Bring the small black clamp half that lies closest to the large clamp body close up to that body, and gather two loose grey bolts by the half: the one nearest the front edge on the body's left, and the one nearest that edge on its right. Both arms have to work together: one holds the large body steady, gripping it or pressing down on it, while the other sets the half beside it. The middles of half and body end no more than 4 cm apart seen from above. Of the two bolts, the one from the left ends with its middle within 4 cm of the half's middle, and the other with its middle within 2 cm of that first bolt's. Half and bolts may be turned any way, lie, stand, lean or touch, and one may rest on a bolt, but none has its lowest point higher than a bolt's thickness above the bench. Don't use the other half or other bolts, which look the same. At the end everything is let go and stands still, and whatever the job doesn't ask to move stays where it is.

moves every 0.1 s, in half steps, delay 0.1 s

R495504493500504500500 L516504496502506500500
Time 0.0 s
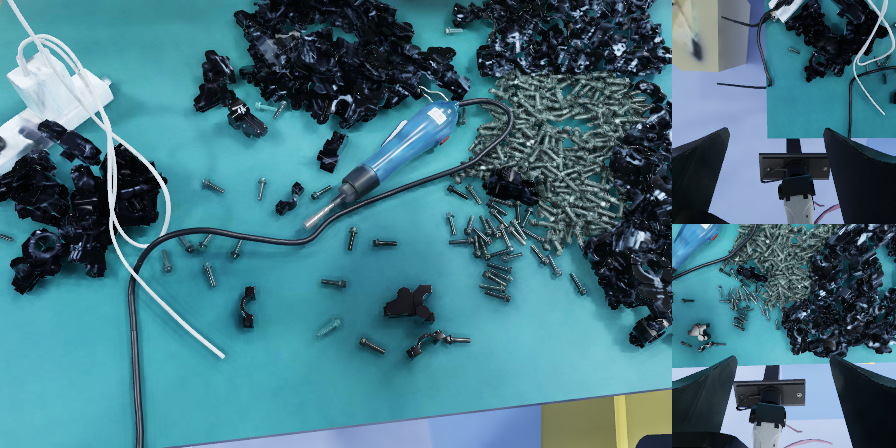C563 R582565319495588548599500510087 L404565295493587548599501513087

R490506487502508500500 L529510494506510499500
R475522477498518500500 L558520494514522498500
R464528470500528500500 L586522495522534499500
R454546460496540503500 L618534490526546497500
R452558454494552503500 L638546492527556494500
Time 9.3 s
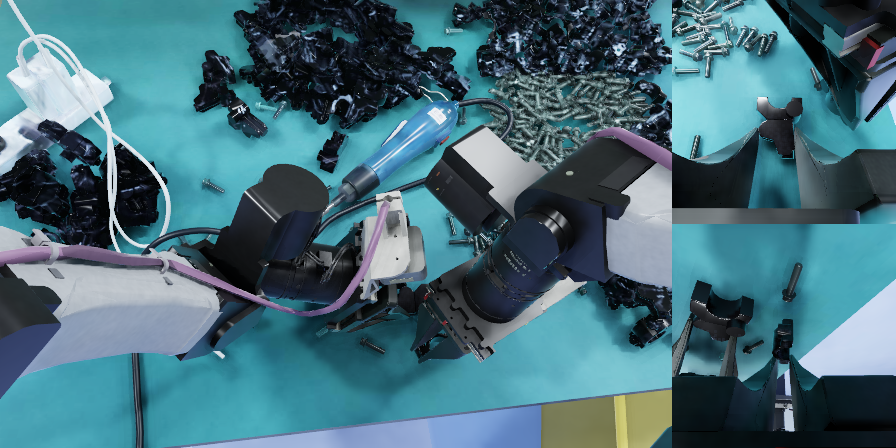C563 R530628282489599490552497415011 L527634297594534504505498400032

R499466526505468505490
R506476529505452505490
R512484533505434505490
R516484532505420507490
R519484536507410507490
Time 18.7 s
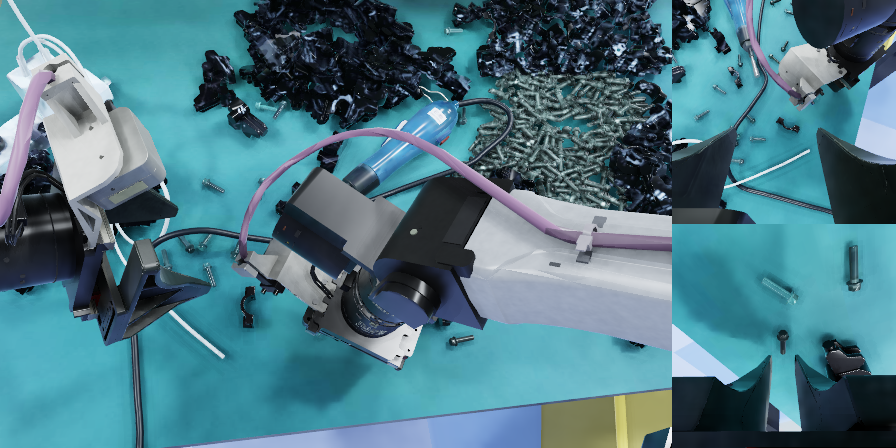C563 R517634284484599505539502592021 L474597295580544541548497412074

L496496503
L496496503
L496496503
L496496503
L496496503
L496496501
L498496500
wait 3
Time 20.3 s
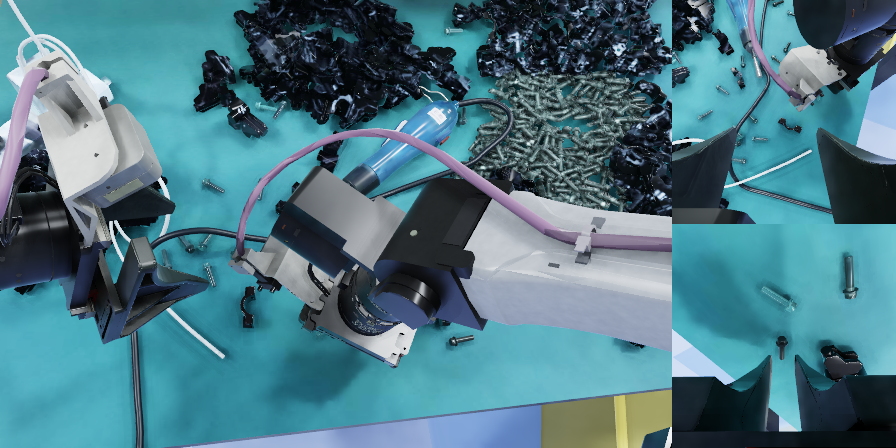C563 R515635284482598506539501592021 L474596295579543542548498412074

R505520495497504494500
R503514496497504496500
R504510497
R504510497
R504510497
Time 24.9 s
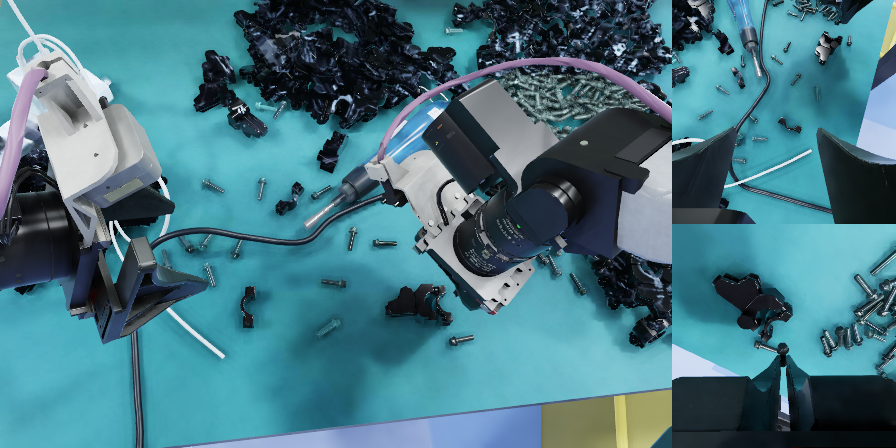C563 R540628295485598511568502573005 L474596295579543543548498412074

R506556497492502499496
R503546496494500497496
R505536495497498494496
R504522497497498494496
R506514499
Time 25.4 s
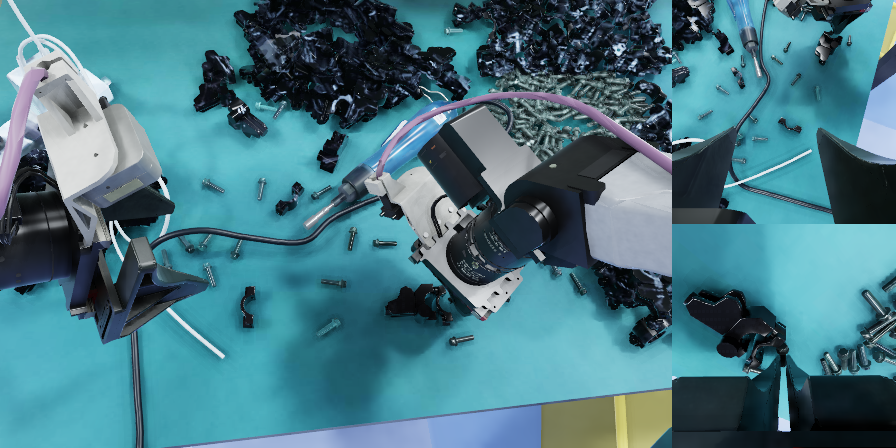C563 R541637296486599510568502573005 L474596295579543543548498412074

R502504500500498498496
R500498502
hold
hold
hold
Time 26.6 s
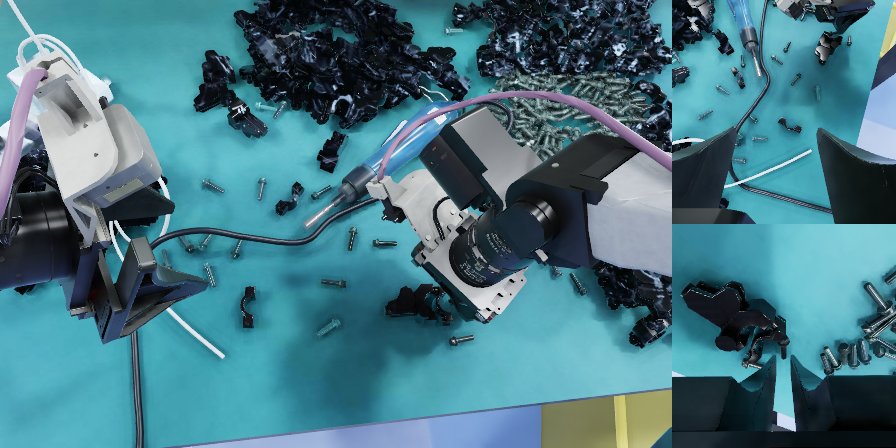C563 R542635295487599509568502574013 L474596295579543543548498412074

R489452477511450519500
R492462455512414529500
R500484439508390533500
R506502437506380533500
R494516458502404528500
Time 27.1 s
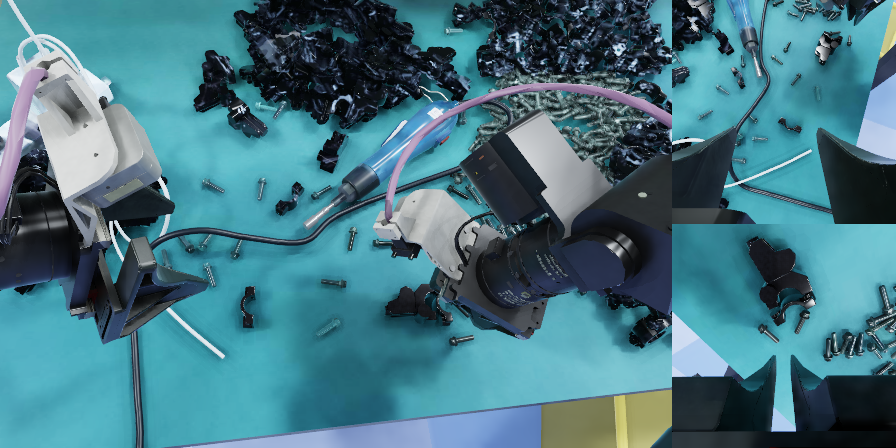C563 R543628287470595505526503596013 L474596295579543543548498412074

R487522479501432522500
R483524494500462516500
R486526498497480510500
R494524497496490503500
R497522496498492498500
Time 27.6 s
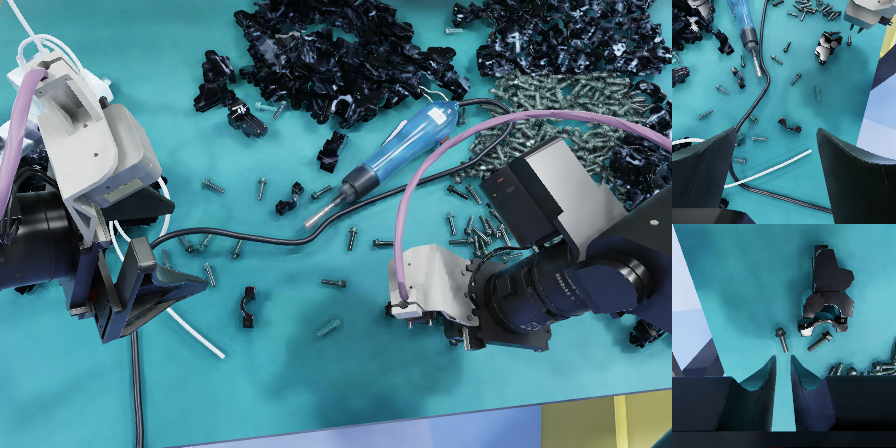C563 R541632286462592497497502600013 L474596295579543543548498412074

R499516494
R501512494
R501508494
R501508494
R499508494
R499508494
R499508494
R501508494
R499508494
R499506494
R499506494
R499506496
R499506496
R499506496
R499504496
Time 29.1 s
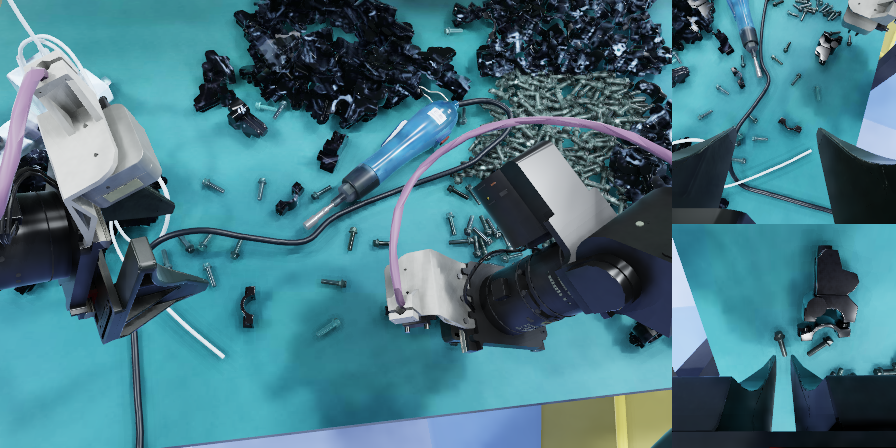C563 R541633286463593497496502600013 L474596295579543543548498412074

R499504496
R499504496
R499504496
R499504496
R499504496
R499504496
R499502496
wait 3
R496496501497490504500
R492494503495480509500
R493498505497468508500
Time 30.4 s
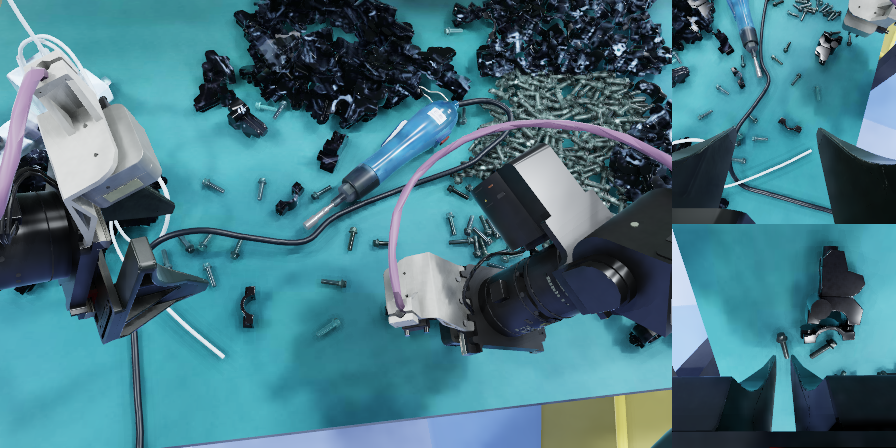C563 R541634285463593494493503600013 L474596295579543543548498412074

R489498511501460508500
R492502513506466503500
R495510511508476501500
R495510509508486501500
R497510508506490499500
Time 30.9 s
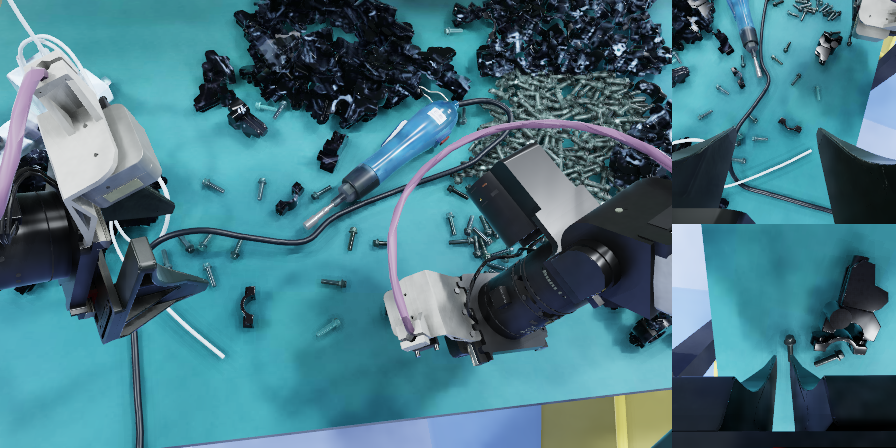C563 R542635284464592486477506597011 L474596295579543543548498412074

R499510508506492499500
R497508508506492499500
R499510508506492499500
R497508508506492499500
R497508508506492499500
R497508508506492499500
R497508508506494499500
R499510508506494499500
R499510508506494499500
R499508508506494499500
R499508508506494499500
R498514514508490499500
R496518519510486499500
R498518516510486499500
R498518516510488499500
R498512512506492499500
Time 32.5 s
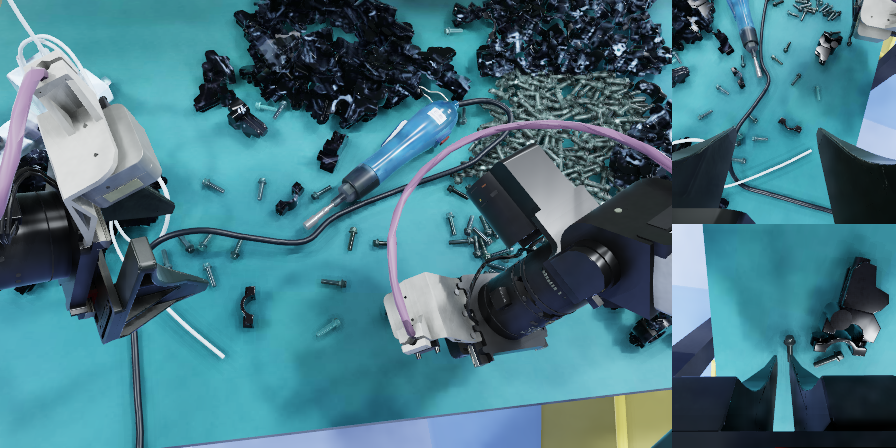C563 R542636284464592486475505597011 L474596295579543543548498412074

R499508506504496499500
R499508508504496499500
R499508508504496499500
R499508508504496499500
R497508508504496499500
R497508508504496499500
R499508508504496499500
R499508508504496499500
R499508508504496499500
R497508508504496499500
R497508508504496499500
R497508508504496499500
R499508508504496499500
R499508508504496499500
R499508508504496499489
R497508508504496499489
R498508502
R500508500
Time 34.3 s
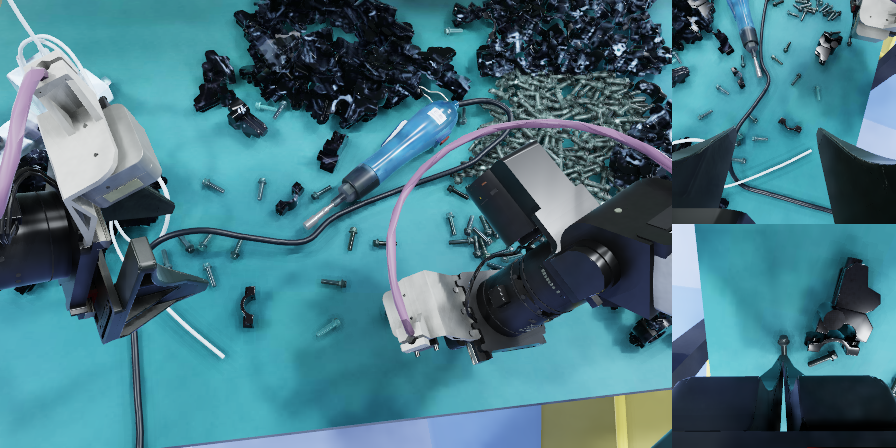C563 R541636285464592488475503597000 L474596295579543543548498412074

R500508500
R500508500
R500508500
R500508500
R500508500
R500508500
R500508500
R500508500
R500508500
R500508500
R500508500
R500508500
R500508500
R500508500
R500508500
R495500505502496502516
R489492511507496505516
R489484511507496505513
R488478520511496505500
R494462517508498503500
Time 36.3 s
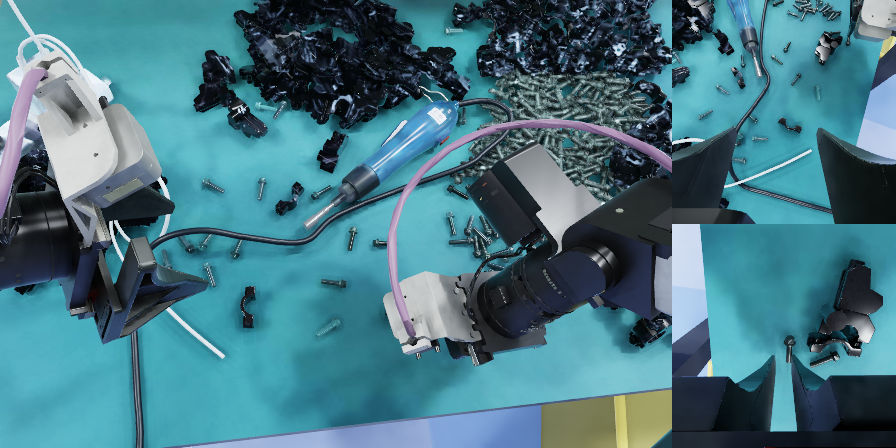C563 R541635285463592487474503596015 L474596295579543543548498412074

R498448514506500503500
R498442516509502505500
R498448516511502505500
R503470508508500503500
R506486503506500501500
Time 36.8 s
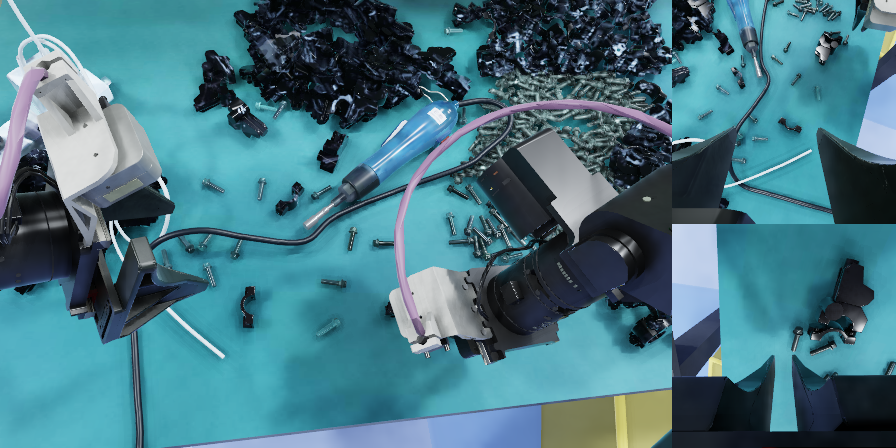C563 R542630284463592487473503596015 L474596295579543543548498412074

R500500500500500502500
R495512495496500503500
R495518495
R494520499
R501518504500500498500
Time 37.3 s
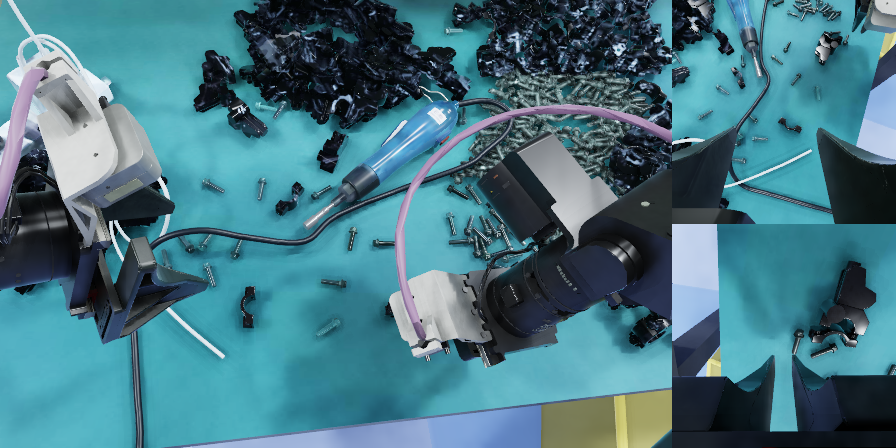C563 R541631284463592486472503596015 L474596295579543543548498412074

R505514507501500496500
R507508505
R507504505
R506502503
R506502503
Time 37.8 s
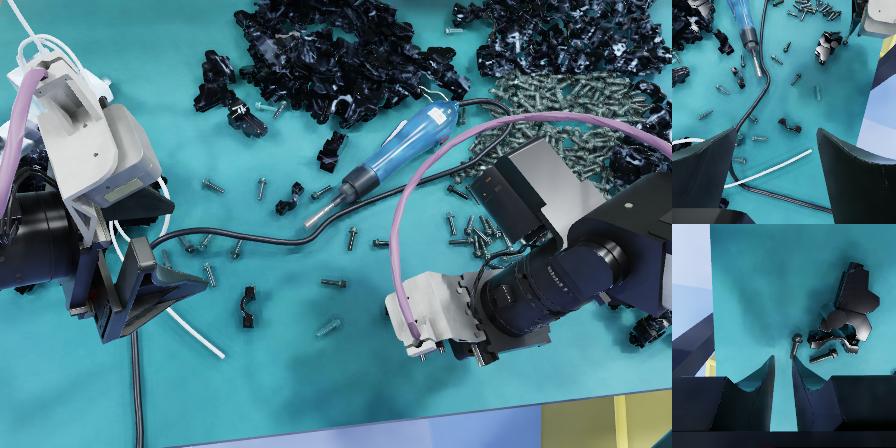C563 R541634284463592486472504596015 L474596295579543543548498412074

R506502503
R504502503
R504502503
R504502503
R506502503
R506500503
R506500503
R504500503
R504500503
R510500511501510496500
R512500517501518496500
R509504519502526498500
R507506521500532498500
R508512515497532496500
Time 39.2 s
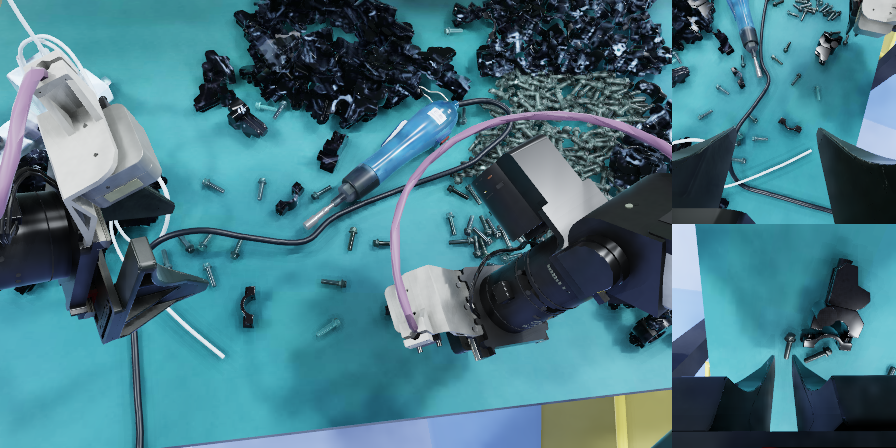C563 R541634287462592490478501598015 L474596295579543543548498412074

R510516511496530497500
R506516501497520494500
R504512497497512494500
R504508497499508494500
R504504499499506496500
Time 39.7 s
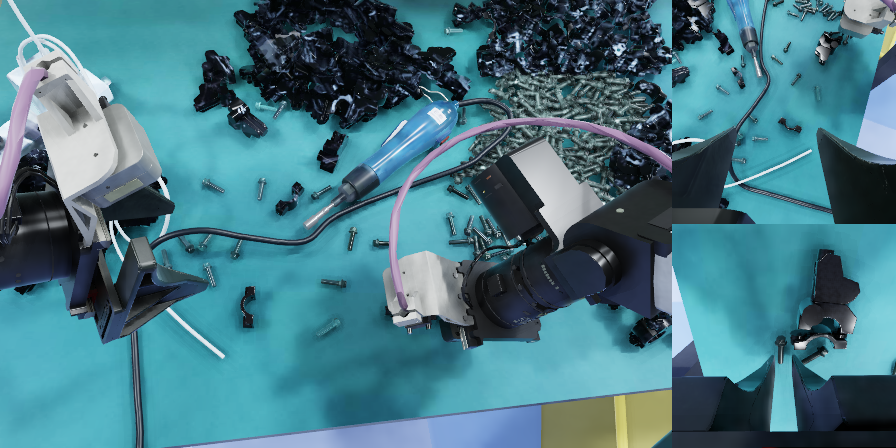C563 R541636288462592493488502599015 L474596295579543543548498412074

R504502499
hold
R504502499
R504502499
hold
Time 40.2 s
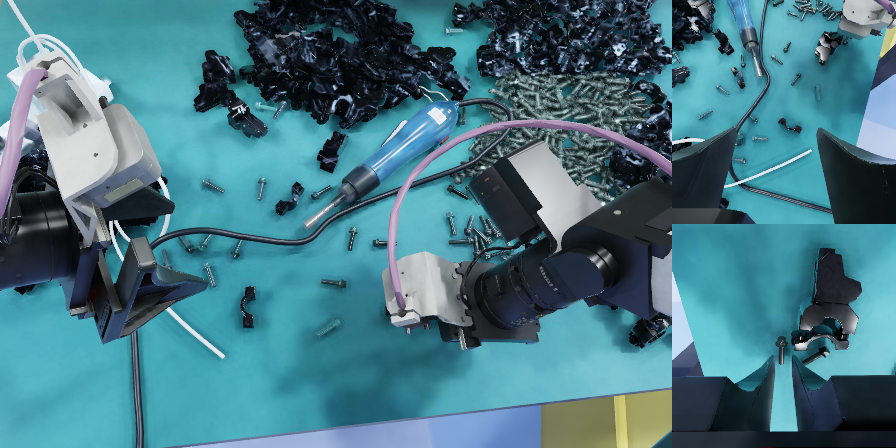C563 R541637287462592493489503599015 L474596295579543543548498412074

hold
hold
R502500502500502498484
R502500502500500498484
R500500500500500500495
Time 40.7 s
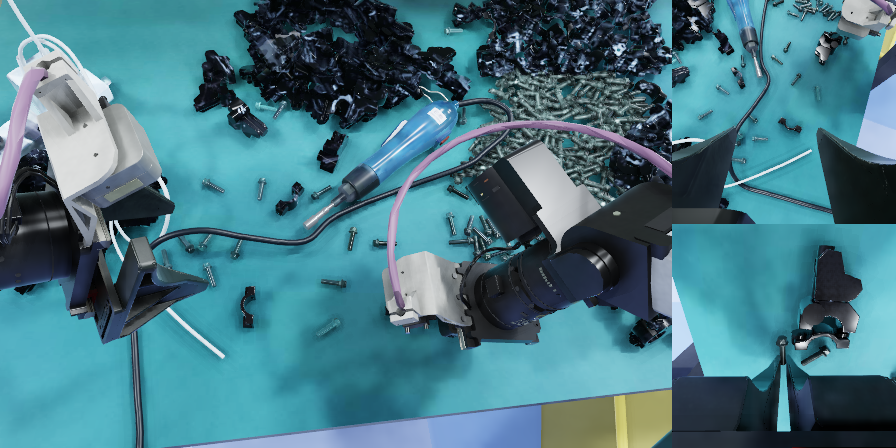C563 R541637287463593494490503599005 L474596295579543543548498412074

R500498500
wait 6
R497486506504500501496
R493472511506500503496
R496458515507502505496
R494446519509502505496
R494440529509522507496
R497440535509540507496
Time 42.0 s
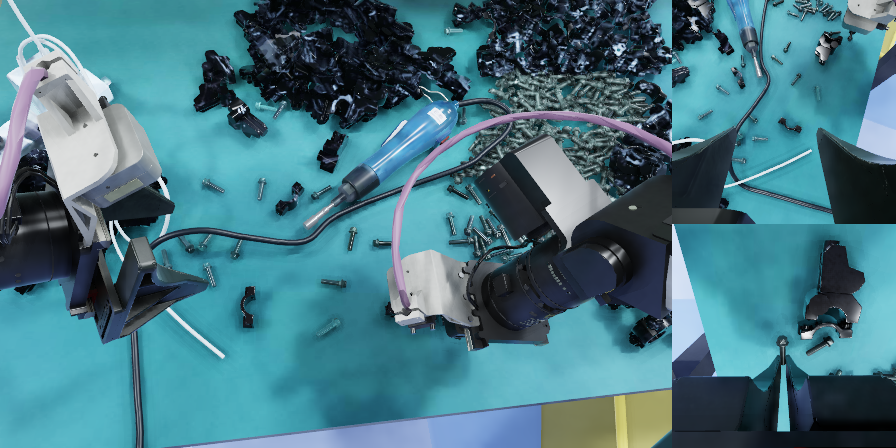C563 R542632287463593494491503600004 L474596295579543543548498412074

R509458541507578505496
R522474545504608503496
R526496545498620500496
R532518532490622497496
R527532521490594497496
